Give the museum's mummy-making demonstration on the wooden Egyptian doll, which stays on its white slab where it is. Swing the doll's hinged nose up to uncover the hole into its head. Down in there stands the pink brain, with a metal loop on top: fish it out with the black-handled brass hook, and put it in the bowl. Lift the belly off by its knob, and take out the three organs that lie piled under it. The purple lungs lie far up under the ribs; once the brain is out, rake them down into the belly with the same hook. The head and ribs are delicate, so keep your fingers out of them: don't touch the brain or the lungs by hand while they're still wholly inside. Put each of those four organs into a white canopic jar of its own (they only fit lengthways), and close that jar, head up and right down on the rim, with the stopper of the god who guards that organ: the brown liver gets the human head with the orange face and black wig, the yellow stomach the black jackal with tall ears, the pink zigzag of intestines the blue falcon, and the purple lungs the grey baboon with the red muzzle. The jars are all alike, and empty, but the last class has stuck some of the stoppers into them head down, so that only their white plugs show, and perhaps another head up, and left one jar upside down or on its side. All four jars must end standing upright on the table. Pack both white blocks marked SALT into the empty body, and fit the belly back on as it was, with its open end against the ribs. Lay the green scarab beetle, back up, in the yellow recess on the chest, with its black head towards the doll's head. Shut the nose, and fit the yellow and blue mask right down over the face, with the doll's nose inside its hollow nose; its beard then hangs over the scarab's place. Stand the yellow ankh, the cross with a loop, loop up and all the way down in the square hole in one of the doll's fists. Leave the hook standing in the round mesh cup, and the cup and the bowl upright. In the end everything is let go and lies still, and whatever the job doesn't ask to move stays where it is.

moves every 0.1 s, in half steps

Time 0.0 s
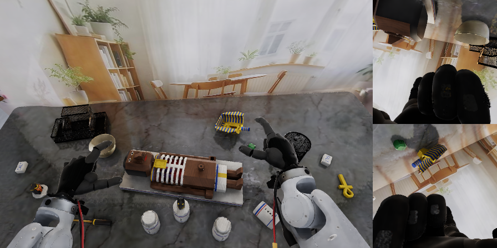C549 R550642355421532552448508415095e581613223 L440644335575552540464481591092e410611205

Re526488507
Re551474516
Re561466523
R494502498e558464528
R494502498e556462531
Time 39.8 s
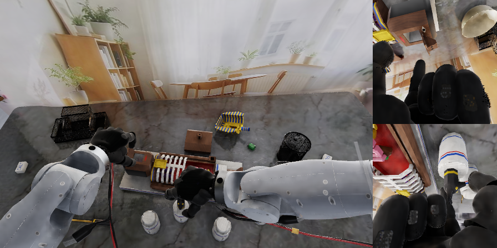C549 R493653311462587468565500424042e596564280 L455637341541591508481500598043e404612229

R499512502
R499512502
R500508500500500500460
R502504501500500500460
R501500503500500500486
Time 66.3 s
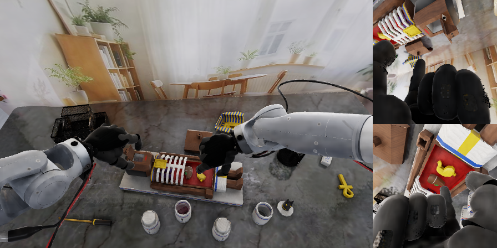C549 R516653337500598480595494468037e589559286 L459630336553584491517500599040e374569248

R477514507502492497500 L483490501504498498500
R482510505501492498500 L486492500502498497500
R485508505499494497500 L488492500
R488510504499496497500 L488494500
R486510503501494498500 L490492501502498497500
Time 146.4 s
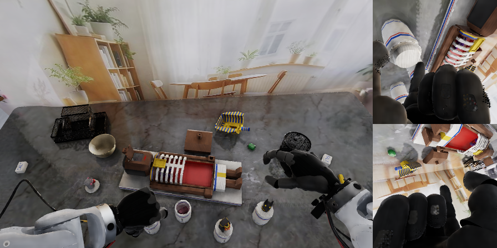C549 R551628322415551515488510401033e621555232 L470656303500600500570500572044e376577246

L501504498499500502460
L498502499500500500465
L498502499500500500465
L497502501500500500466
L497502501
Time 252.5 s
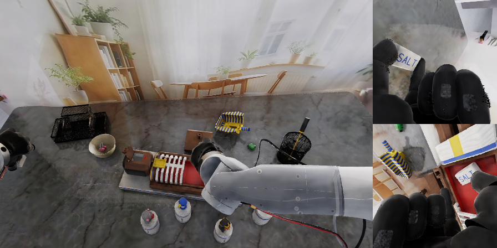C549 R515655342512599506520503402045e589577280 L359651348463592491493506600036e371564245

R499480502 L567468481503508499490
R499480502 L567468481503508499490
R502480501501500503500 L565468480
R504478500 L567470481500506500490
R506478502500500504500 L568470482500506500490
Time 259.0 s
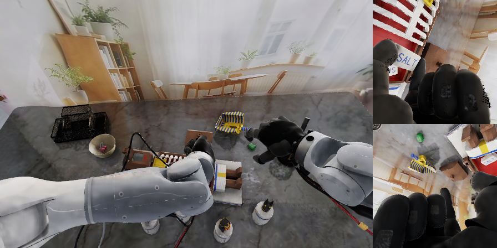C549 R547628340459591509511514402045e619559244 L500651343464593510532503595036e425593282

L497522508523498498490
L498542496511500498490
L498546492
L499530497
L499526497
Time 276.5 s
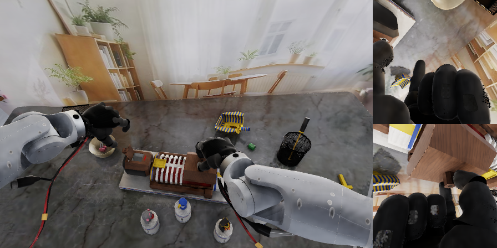C549 R507646343437577510484500401011e599586263 L442638360524597491533500594044e381576259

R497526501
R497532498
R498528496
R498522496
R495518497
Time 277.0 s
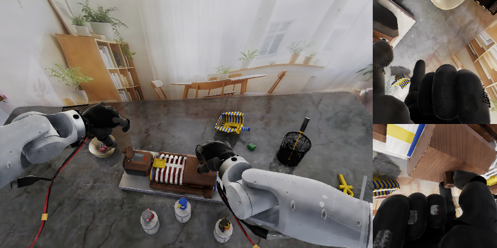C549 R507651343436577510484500401011e597588263 L442638360524597491533500594044e381576259

R492516497
R492518497
R495518497
R498514496
R499508497498500499528
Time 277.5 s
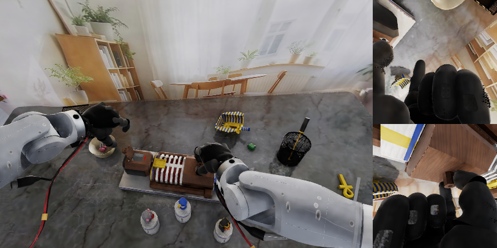C549 R506654343436576510484500401011e596589264 L442638360524597491533500594044e381576259

R500508496498500499528
R500506496498500499517
R499506497
R498506496
R498504496
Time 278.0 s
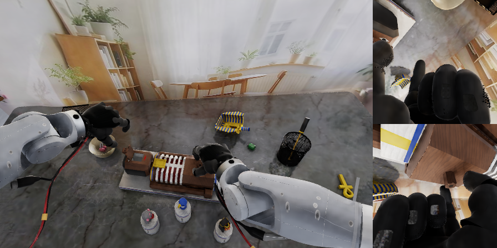C549 R506655343437577510484499401033e596590264 L442638360524597491533500594044e381576259

hold
hold
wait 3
R506500494
R512500489
R516500486
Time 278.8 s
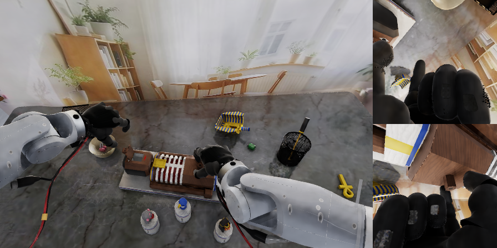C549 R507655341437577510484499401033e597589263 L442638360524597491533500594044e381576259

R516498486
R510498488
R504500490
R499500490
R501500491
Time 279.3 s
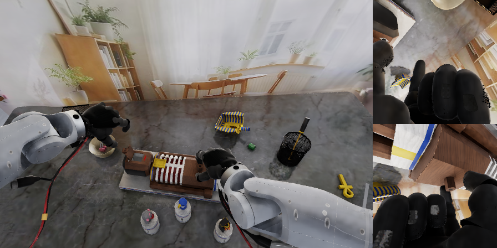C549 R508654339437577510484499401033e599589261 L442638360524597491533500594044e381576259

R502502494
R500502496
R502504501
R502504504
R504490509
R503476514
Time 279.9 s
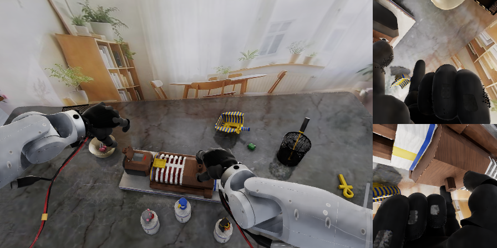C549 R509654339437577509484499401033e599588261 L442638360524597491533500594044e381576259

R503478514
R504488509
R502496504
R502496504
R502496504
R502498504
hold
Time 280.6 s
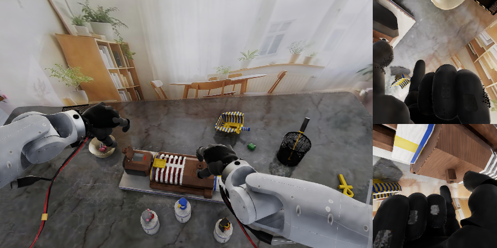C549 R509652340437577510484499401033e600587261 L442638360524597491533500594044e381576259

hold
R500472500 L497524501
R500444500 L492548502
R519440503503504502500 L489566498
R540452500503510502500 L489564498
R563484495502514501500 L499538497
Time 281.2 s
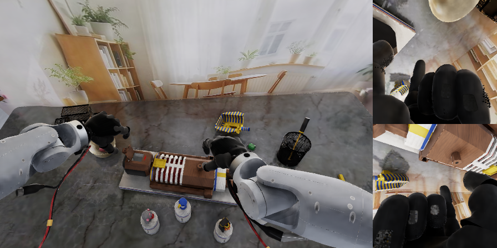C549 R515641341437576514479500402033e604582259 L440648360524597491533500594044e383579260

R568502491502516501500 L507516497
R566514490500516500500 L510502499
R565512492502514501500 L511502498
R569512492502516501500 L511502498
R568514491500516500500 L511502498
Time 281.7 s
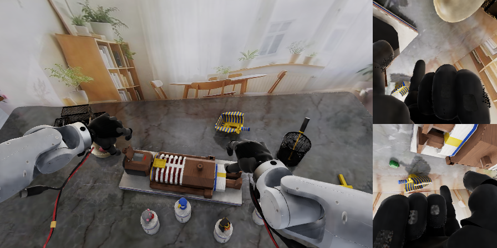C549 R532643339439575524465501406033e610579250 L442649360524597491533500594043e384580260

R566514490502514501500 L509496496
R569514492502516501500 L509490496
R566514490500516500500 L506488499
R566514490502516501500 L507482500
R570514490502518501500 L512478500
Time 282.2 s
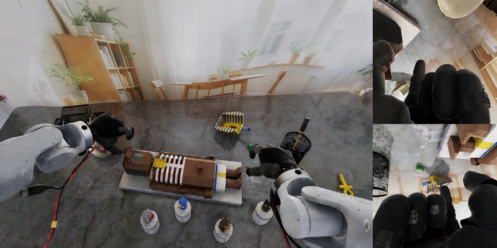C549 R548645338441573534452502412033e614576243 L444647359524597491533501594043e384580260

R568516491500516500500 L514478500
R568514491500518500500 L517480499
R570516490502520501500 L520482499
R566516490503518499500 L522484500
R566516490502518501500 L524486499
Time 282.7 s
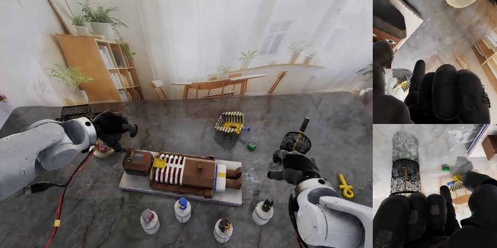C549 R565648336447572545438503421033e616573238 L448643359523597491533501594043e384579260

R570516490502520501500 L527488498
R568516491500520500500 L525490497
R566516490502520501505 L525496497
R568514491504522500505 L528498497
R566518490500520500500 L529500495
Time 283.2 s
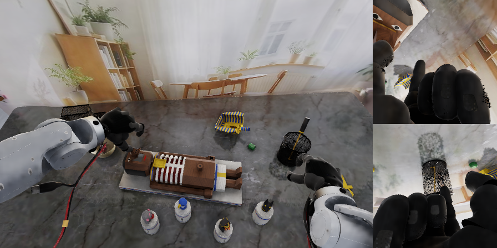C549 R582651335455570556424503435037e617572235 L454642358524597491533500595043e385580262

R564518489500520500500 L528506494
R570514490504524500500 L525512495
R561516489502522501500 L523512493
R560518488502522501500 L516512494
R566516490503524502500 L511512498
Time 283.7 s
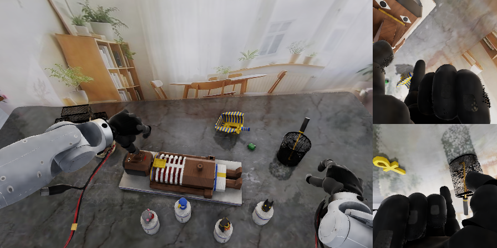C549 R599654333466568566412503452037e617573234 L458644358524597491533500594043e387582263

R556516491502520501500 L508510498
R556516491502522501500 L507510497
R561520489503528502500 L507512497
R546516491502520501500 L507510497
R541516491503520502500 L504502498
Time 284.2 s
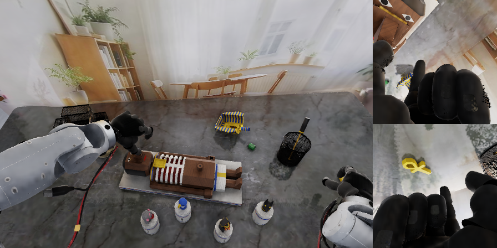C549 R612658331478566572405503469037e616575233 L460645358524597492533500594043e387582263

R551516490503528502500 L502498497
R537516490502520501500 L502498497
R530512493502518501500 L501486498
R534516491503520502500 L500476500
R530514493503520502500 L501470503
